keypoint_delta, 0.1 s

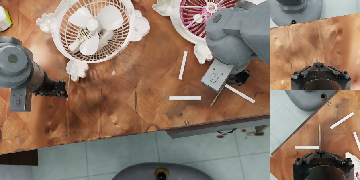R 60 819 232, 0 100 0, -81 0 59, 1. L -409 822 219, 0 100 0, -100 0 4, 1. Camera 868, -22 94 26, 97 23 0

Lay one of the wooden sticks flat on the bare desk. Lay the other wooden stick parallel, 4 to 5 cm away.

R470501500496500502505500498 L500500500505500500496500500
